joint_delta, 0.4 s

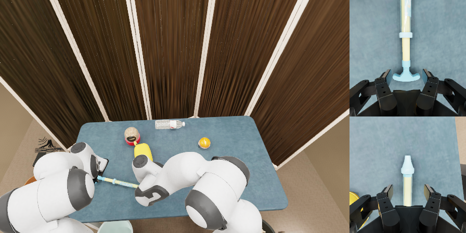R joints 14 13 31 -142 -14 152 115, 323 96 79, 0 0 -100, -97 22 0, 60. L joints 4 4 16 -152 -2 156 80, 395 395 80, -1 1 -100, -97 23 1, 60. Camera -42 -45 1160, 63 -2 -77, -2 -100 0

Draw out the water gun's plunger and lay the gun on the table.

R525554458503438548544484 L509566478505436562551484
